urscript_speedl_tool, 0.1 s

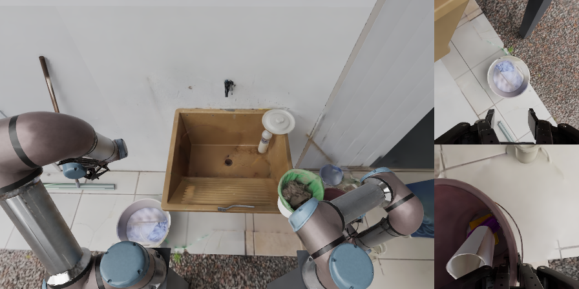R 711 1587 456, 2 99 10, -20 10 -98, 11. L -547 1063 538, 0 100 0, -58 0 -81, 53. Camera 1856, -1 84 54, 100 1 0

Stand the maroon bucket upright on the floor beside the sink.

speedl(in_tool([-0.001, 0.008, 0.051, 0.00, 0.00, 0.00]), a=5) # right
rq_move(255) # right
speedl(in_tool([0.000, 0.000, 0.000, 0.00, 0.00, 0.00]), a=5) # left
rq_move(101) # left
